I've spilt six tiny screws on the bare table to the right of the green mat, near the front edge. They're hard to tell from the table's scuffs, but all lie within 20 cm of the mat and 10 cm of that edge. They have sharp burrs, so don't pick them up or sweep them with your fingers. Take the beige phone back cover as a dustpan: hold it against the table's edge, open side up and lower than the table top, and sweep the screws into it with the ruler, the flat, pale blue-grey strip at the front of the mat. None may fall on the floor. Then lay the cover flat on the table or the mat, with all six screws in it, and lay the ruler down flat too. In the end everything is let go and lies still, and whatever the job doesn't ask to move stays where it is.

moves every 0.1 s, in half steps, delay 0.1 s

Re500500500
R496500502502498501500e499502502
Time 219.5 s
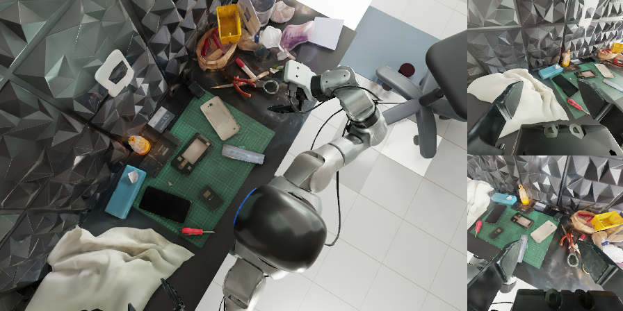C579 R520672324420559513517502599082e580668298 L447674206443527578581500559082e497694173

R492502507503496502500e495504504
R484502512508494502500e493508508
R481504517511494502500e491508511
R476506518512492503500e489510512
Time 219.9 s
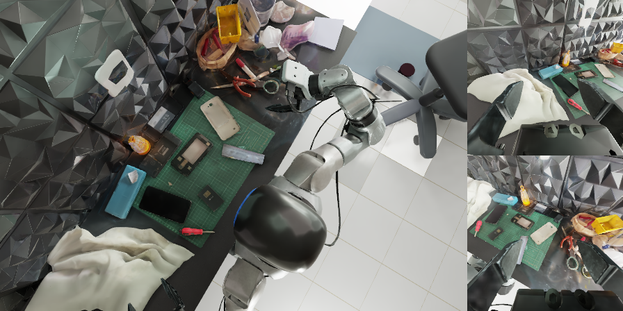C579 R518672325419557512514499599082e579669299 L447674206443527578581500559082e497694173

R470506520515490502500e488512514
R466508519520486502500e484512516
R459510518522484501500e483514518
R454512515525480501500e479514520
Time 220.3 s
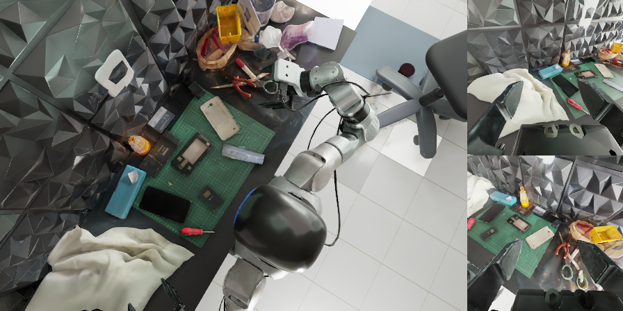C579 R512673328416554510506490599082e576671301 L447674206443527578581500559082e497694173

R449514512526476499500e476514521
R445516507532472497500e474512522
R442518501534470497500e473512523
R438520492537466496500e471512522
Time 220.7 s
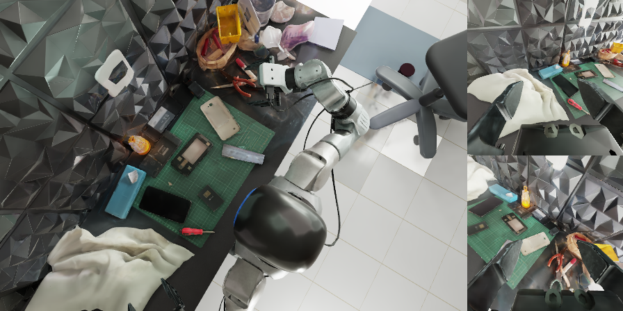C579 R502676329415552506491474596082e571674305 L447674206443527578581500559082e497694173

R436522484541462494500e467510525
R434524474543458493500e465508524
R434526466546454492500e464506523
R435530456547450490500e464504523
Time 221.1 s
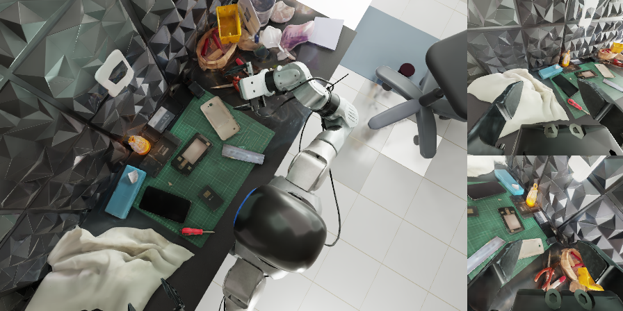C579 R491680325416554497468454582082e565676309 L447674206443527578581500559082e497694173

R439532449550448490500e462504522
R446538441552444491500e463502520
R452542435554440490500e461500519
R460546429555438488500e461496519
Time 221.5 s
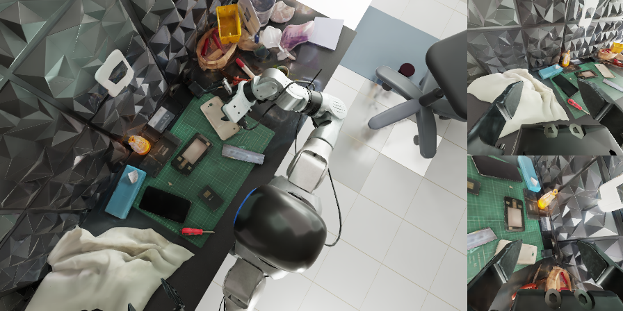C579 R481686315422561487442436551082e558677313 L447674206443527578581500559082e497694173

R469550429556436486500e459494518
R479554428556434486500e462492517
R490558429556432486500e463492516
R501562438556434484500e465490512
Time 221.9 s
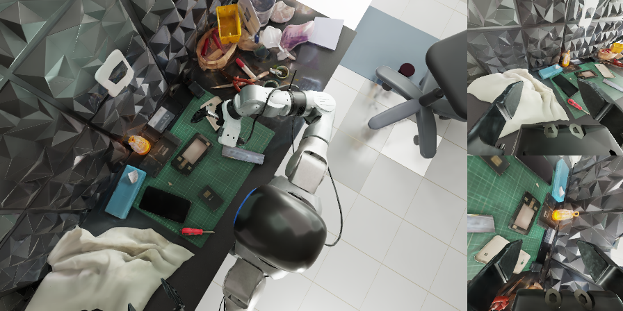C579 R476696303434572480426433503082e552676316 L447674206443527578581500559082e497694173

R511562444554434483500e465488512
R518562453554434483500e468486511
R525562464552436482500e472486509
R531562474549438482500e473486507
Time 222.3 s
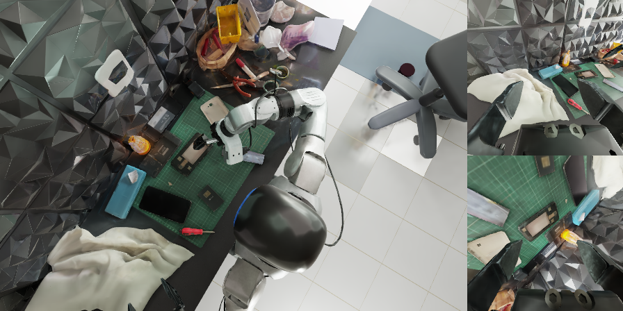C579 R479707295450585482428448454082e546674318 L447674206443527578581500559082e497694173

R535558483548442481500e475486507
R537552492545446482500e478486506
R538546499542448483500e481486505
R536540505539452485500e484486504
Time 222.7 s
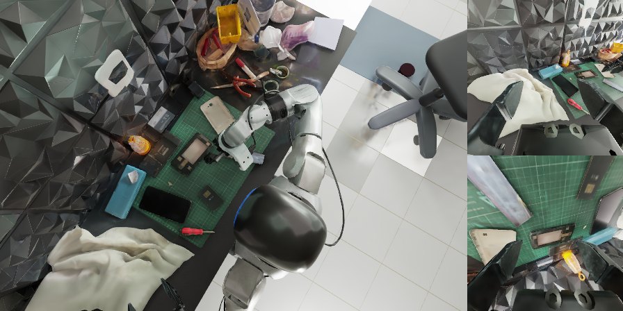C579 R486717293465593492444473422082e542672319 L447674206443527578581500559082e497694173

R533532507534456485500e485486503
R528526512530462488500e486488504
R524520511525468489500e487490502
R519516511521476491500e492492502
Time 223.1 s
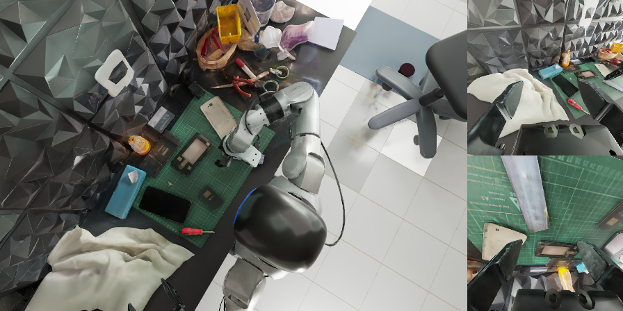C579 R491723295475597502462492408082e539670319 L447674206443527578581500559082e497694173

R513508510515482495500e493492500
R506502506511486497500e497494501
R502498501504492500500e497496501
R496494500502496504500
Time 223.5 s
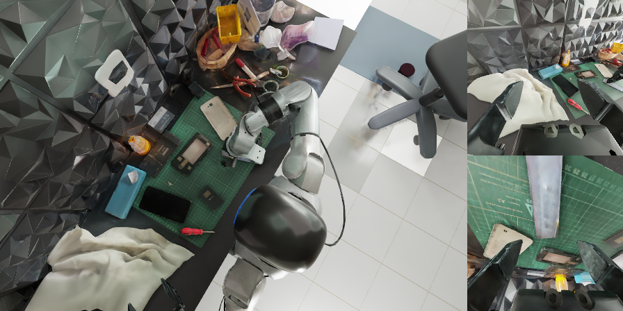C579 R494725297478597507469500405082e539669320 L447674206443527578581500559082e497694173

R494494499
R493494496
R494492494
R496494495
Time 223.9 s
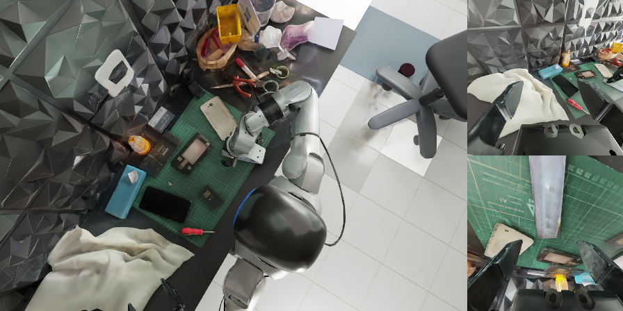C579 R494725297478597508470501405082e539669320 L447674206443527578581500559082e497694173

R497496498
R497498501
hold
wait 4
R502504501500500500478
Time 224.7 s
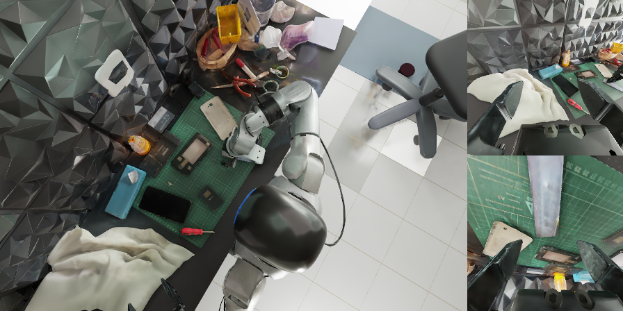C579 R493724297477597508470500405082e539669320 L447674206443527578581500559082e497694173

R504508500500500500478
R506510501501500498489
R506512501
R507514500
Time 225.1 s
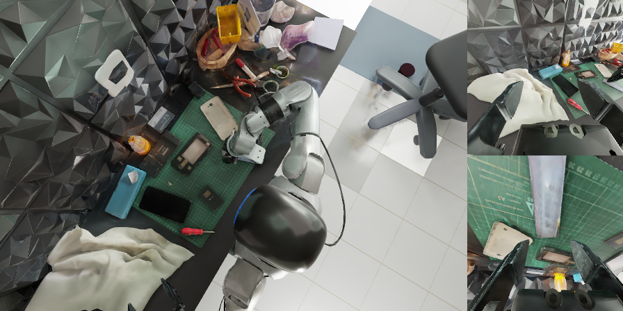C579 R494725297476597508470501405061e539670320 L447674206443527578581500559082e497694173

R508516498
R507516500
R509516501
R509516501
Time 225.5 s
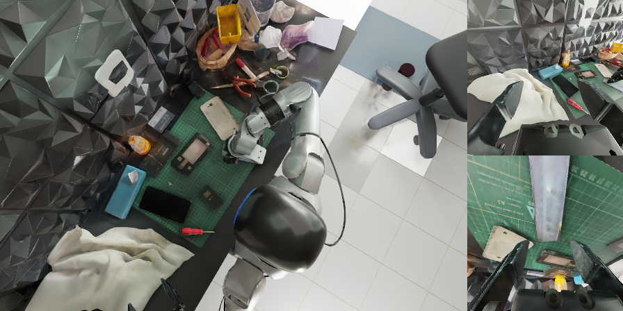C579 R495727297476597508470501404061e540670319 L447674206443527578581500559082e497694173

R507516500
R504516500
R503518499
R503516499
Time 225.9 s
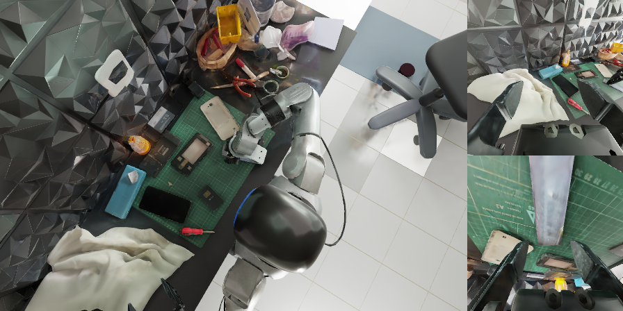C579 R495729298476597508470501404061e540671319 L447674206443527578581500559082e497694173

R505514499
R505512499
R504512498
R504510498
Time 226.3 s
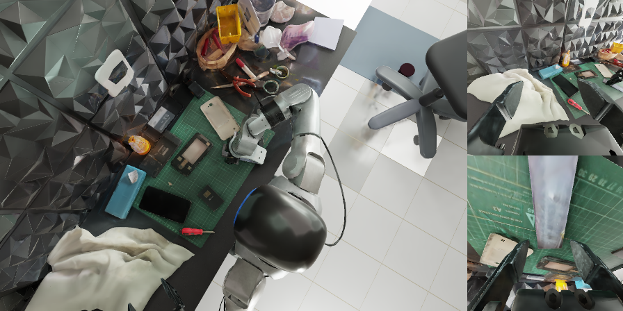C579 R495731298476597509470501404061e540672319 L447674206443527578581500559082e497694173

R504510498
R504512498
R504512498
R505512499
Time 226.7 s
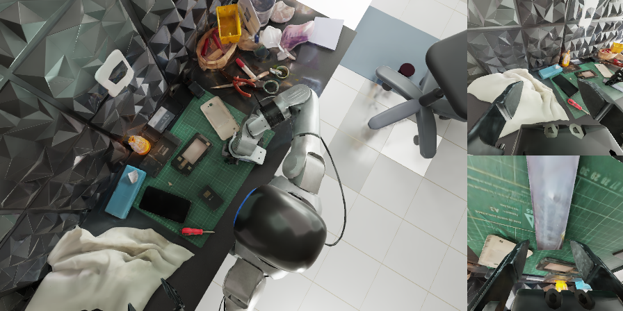C579 R495731298475597508471501404061e540673319 L447674206443527578581500559082e497694173

R500500500500500500500
hold
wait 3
R503500499
R501500498500500500460
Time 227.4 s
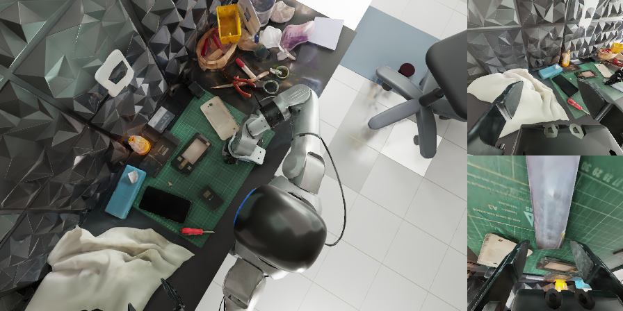C579 R494731298475596509471501404061e540673319 L447674206443527578581500559082e497694173

R501500498500500500460
R501500498498500499460
R501500498498500499460
R501500498498500499460
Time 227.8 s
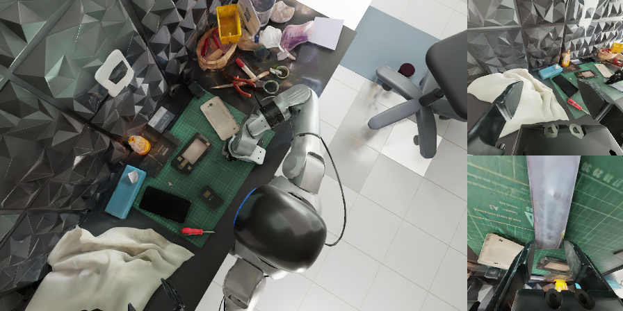C579 R495731298475597509471501404041e540673319 L447674206443527578581500559082e497694173

R499500502500500500460
R499490502
R499480502
R518472513500506500490
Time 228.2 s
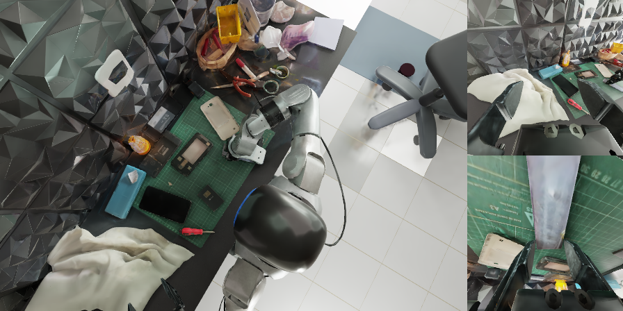C579 R494730298476597509470501405041e542671319 L447674206443527578581500559082e497694173

R537468524500512500490
R553476536499516502490
R555486537496518502490
R555492541498518503490
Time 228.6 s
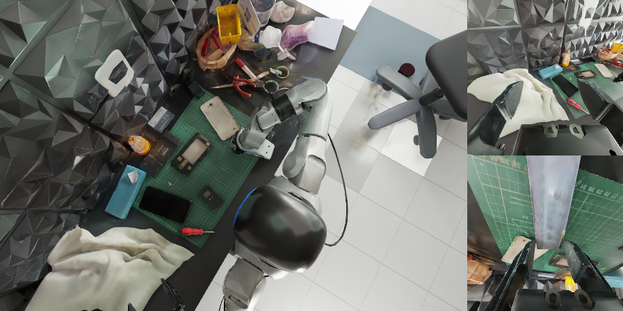C579 R504726305479597511460502408041e549662318 L447674206443527578581500559082e497694173

R551494543500518504490
R553494544500518504490
R555494545500518504490
R556496546498518503490
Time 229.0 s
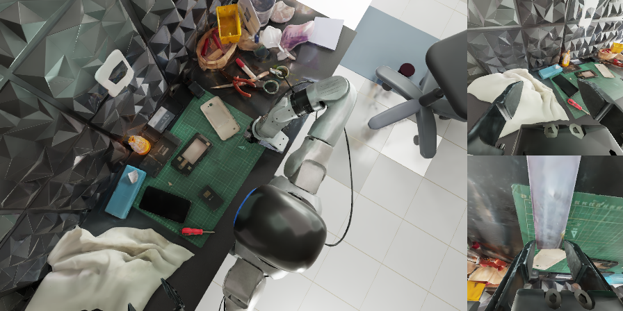C579 R515725313479597514449502414041e556649313 L447674206443527578581500559082e497694173

R561500547499520502490
R564500549500520500490
R567502555500518500490
R568502558501516498490
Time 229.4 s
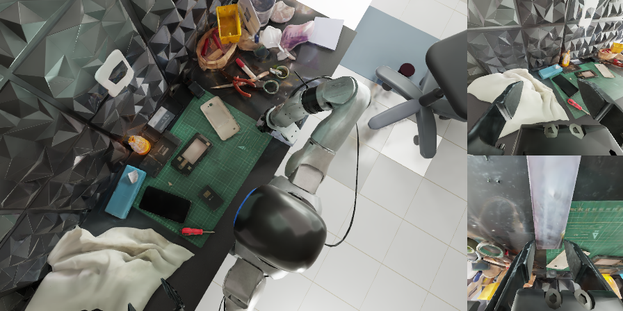C579 R525724321479597515440499420041e557640309 L447674206443527578581500559082e497694173

R569504561501516498490
R569504565502512497490
R567504571502506497490
R568504574503502495490
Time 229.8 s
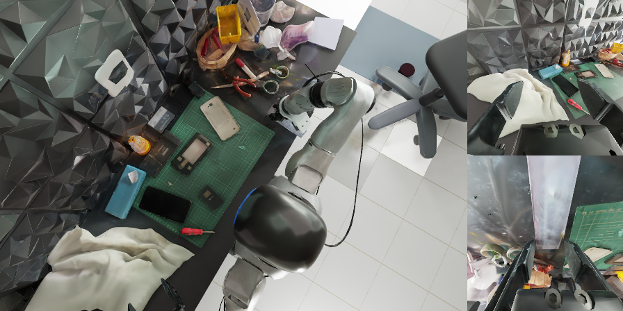C579 R534724331479596516434498425041e557639308 L447674206443527578581500559082e497694173

R568504574501502494490
R570504575502502492490
R570502575502502492490
R572502576502502492490
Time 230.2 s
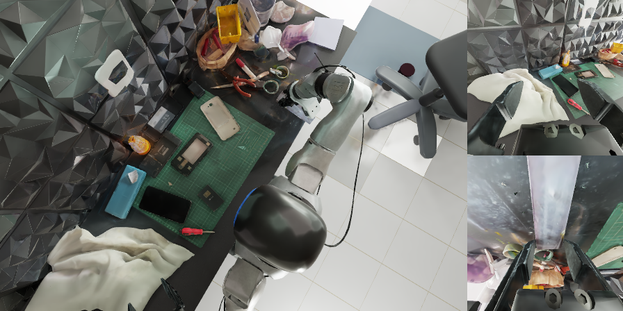C579 R542725342478596515434497425041e558643310 L447674206443527578581500559082e497694173

R570502575504502493490
R567500569505502491490
R556496551505502491490
R549500542503502490490
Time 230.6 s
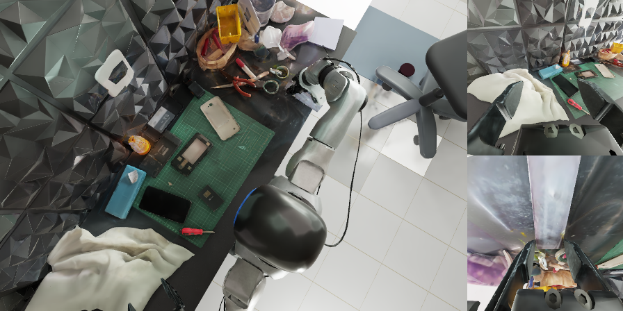C579 R549727352478596515434497425041e558650313 L447674206443527578581500559082e497694173

R540502539504500493490
R541504537505500491490
R540500535505502491490
R535498527505502491490
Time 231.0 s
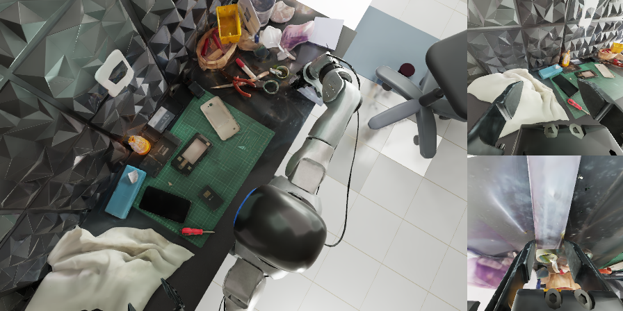C579 R552729357477596515434496425041e558655314 L447674206443527578581500559082e497694173

R531496522505502491490
R530496520503502490490
R528500519502502492490
R533500519503502490490
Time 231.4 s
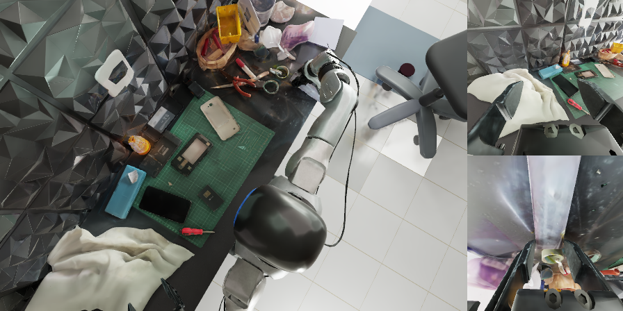C579 R552730359477596515434496425041e558658315 L447674206443527578581500559082e497694173

R533500519505502491490
R530498515503502490490
R528496512502502492490
R527494509503502490490
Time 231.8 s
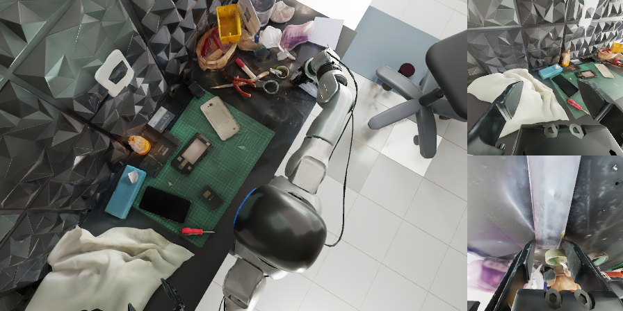C579 R553731361477596516434497425041e557661316 L447674206443527578581500559082e497694173

R529494505503502490490
R528494504502502492490
R527494506502502492490
R519494507504500493490
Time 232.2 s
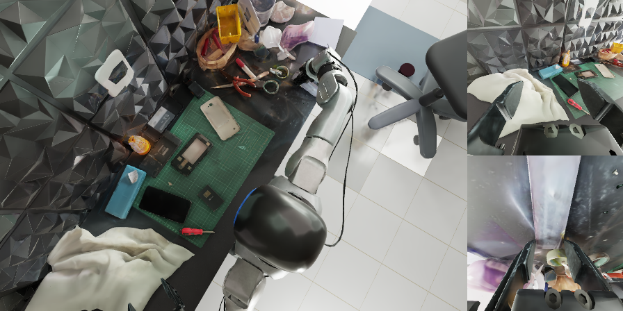C579 R555730362479596516434498425041e557661316 L447674206443527578581500559082e497694173

R512498503
R504500500
hold
hold
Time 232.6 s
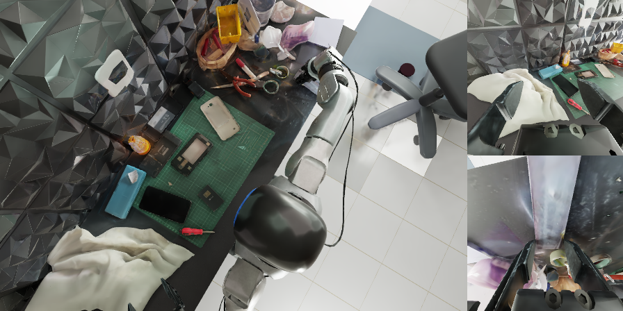C579 R557730362481597517434500425041e557661316 L447674206443527578581500559082e497694173

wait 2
Le500500500
L498502503503502499500e498502503
L496504507506504497500e494506506
L491508511510506494500e492510509
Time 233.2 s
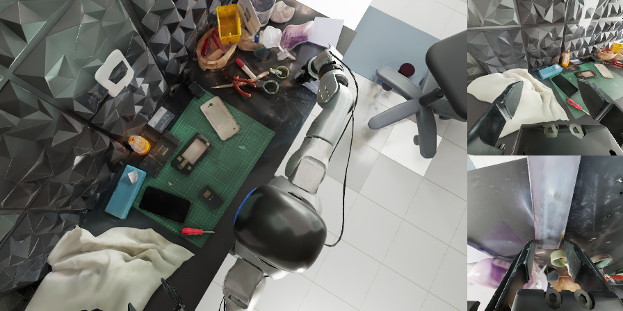C579 R557730362481597517434500425041e557661316 L447675207444527579581499558082e496694173

L488510516513508494500e489512512
L486514520516510493500e488516516
L484516528517512491500e485518519
L481520533519514490500e483520522
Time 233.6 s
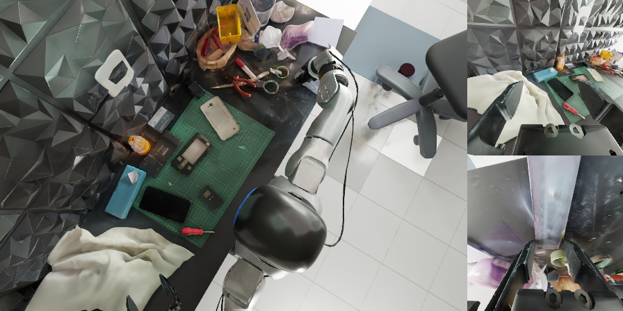C579 R557730362481597517434500425041e557661316 L445676210450521584584489552082e494697176

L481520540520518489500e478520526
L481522549524520486500e476522530
L480522558522524485500e472520532
L483524569522528485500e471520539
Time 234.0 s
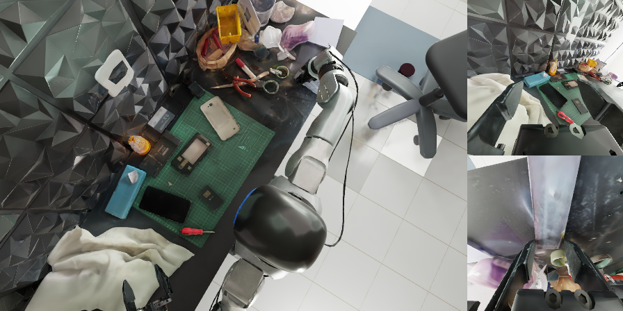C579 R557730362481597517434500425041e557661316 L441680218461511591588475540082e490701181

L486522580522530485500e467520541
L489522591522532485500e466520547
L496518602521536484500e464516551
L505516611518540485500e462512554
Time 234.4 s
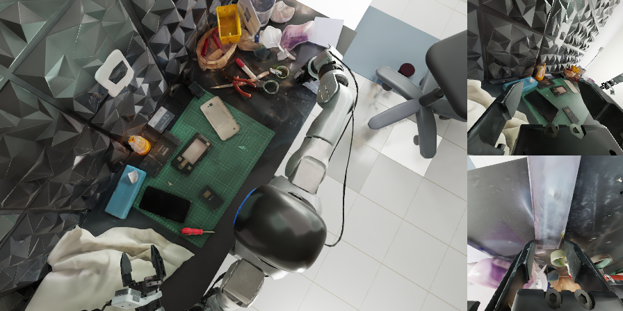C579 R557730362481597517434500425041e557661316 L439683233479499598590462519082e484704189

L513512621514544487500e461508559
L523508629513546489500e462504561
L536506634509548492500e463500564
L550502637507550495500e464496567
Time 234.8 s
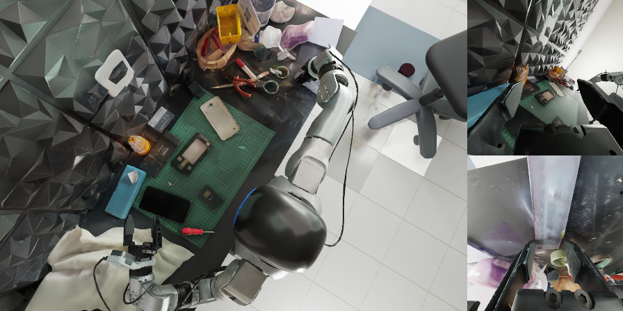C579 R557730362481597517434500425041e557661316 L441685254505491599588453492082e477705200

L565498639503554499500e463490571
L579496636499554502500e465484572
L592498632494554506500e469480574
L605500623491554511500e473476575
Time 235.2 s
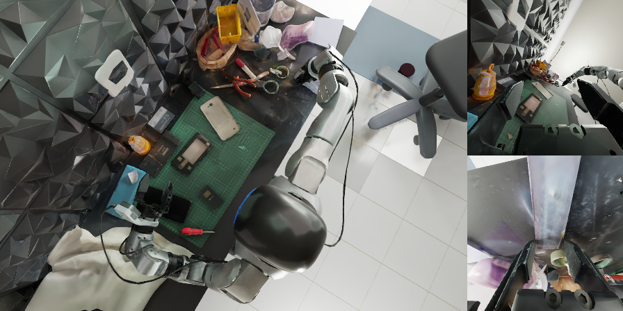C579 R557730362481597517434500425041e557661316 L453686278535490593580451465082e472703212

L614504614490554517500e476470574
L619510601487552523500e480466571
L622516589484550528500e483462569
L623524576482548531500e488460569
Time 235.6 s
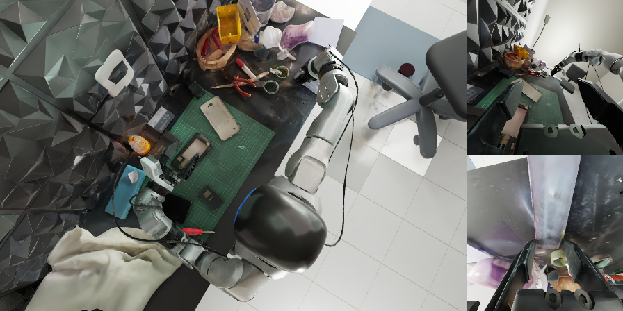C579 R557730362481597517434500425041e557661316 L473688296562503578570454445082e468698225

L619532562482546536500e492458565
L611542548481542540500e497456561
L599548536483538546500e499454557
L586552527485536547500e504454553
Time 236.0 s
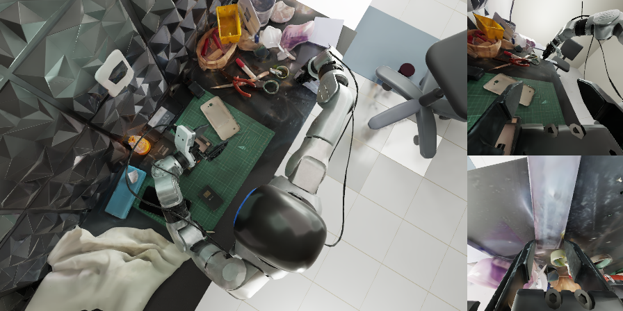C579 R557730362481597517434500425041e557661316 L492697305577527558564461434082e467691235

L571556518485534549500e508454551
L554558510485530549500e510456547
L537558508487526550500e511456541
L522554506489524551500e513458538
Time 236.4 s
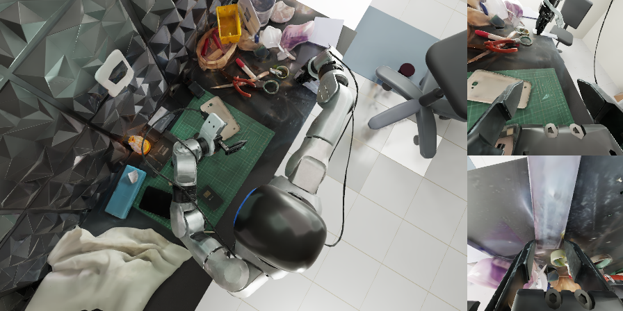C579 R557730362481597517434500425041e557661316 L502709307574555539561470427082e469684243

L510550503492522551500e515460534
L496546502494518550500e513462529
L488538505496516546500e513464526
L483530506498514543500e514468524
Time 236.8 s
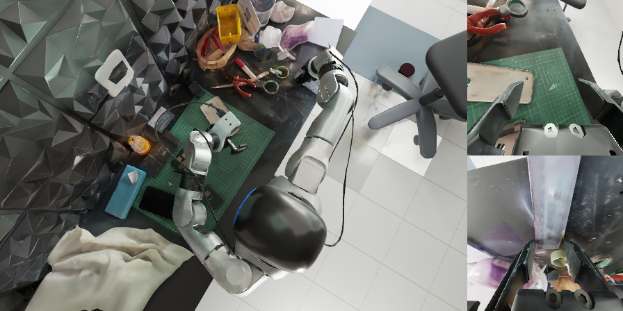C579 R557730362481597517434500425041e557661316 L502719307558577528560483422082e471678249

L483522506499514538500e516470521
L480516507501512535500e513474517
L479510509501510531500e512476516
L481502510502508524500e509480512
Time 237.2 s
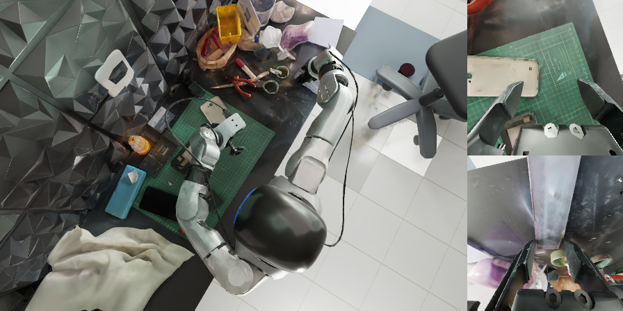C579 R557730362481597517434500425041e557661316 L498725306543588521556492418082e473674252

L485498510503506518500e508484509
L492492509505504512500e505488507
L497488510505504507500e504490505
L501486510504504505500
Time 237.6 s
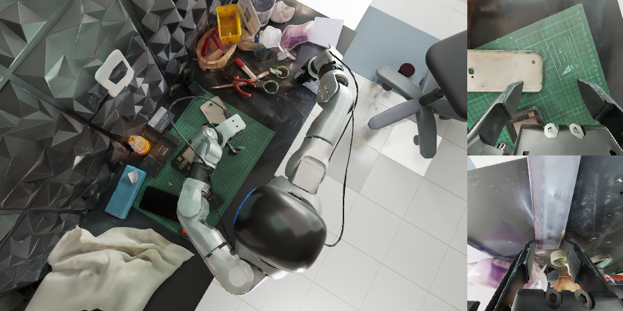C579 R557730362481597517434500425041e557661316 L496726306537591520556496417082e474673253

L501486510504504505500
L501486510504504505500
L503484511505504503500
L505488507
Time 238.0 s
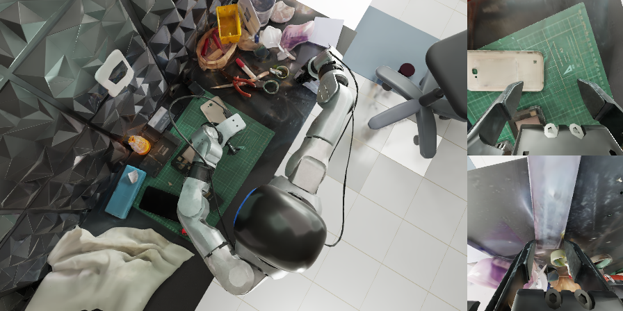C579 R557730362481597517434500425041e557661316 L496725307536591521555498416082e474673253

L501492505
L501494503
hold
hold
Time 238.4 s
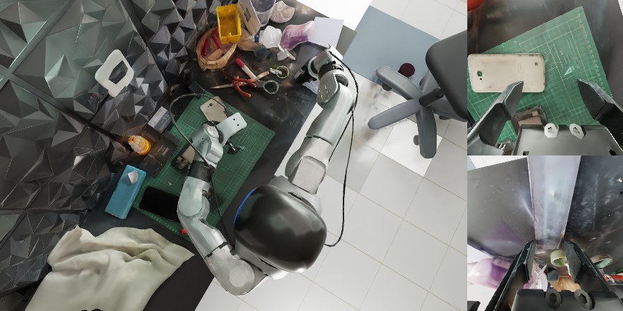C579 R557730362481597517434500425041e557661316 L496725308536591522554499416082e474672253

hold
hold
L499504502500498500460
L498508503500498500460
L496510502500500500460
